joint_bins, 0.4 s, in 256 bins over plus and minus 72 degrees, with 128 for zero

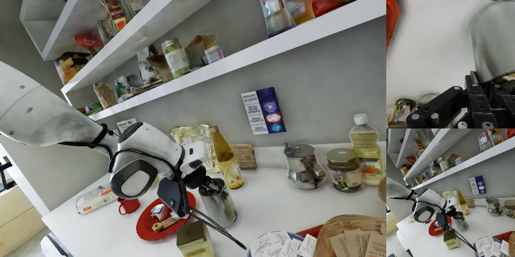R joints -24 33 4 -120 16 183 -21, 640 -249 115, 46 -13 -88, 29 96 1, 7. Camera 283 -613 477, 67 70 -25, 60 -71 -37

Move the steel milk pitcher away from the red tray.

129 128 127 128 128 127 129 1
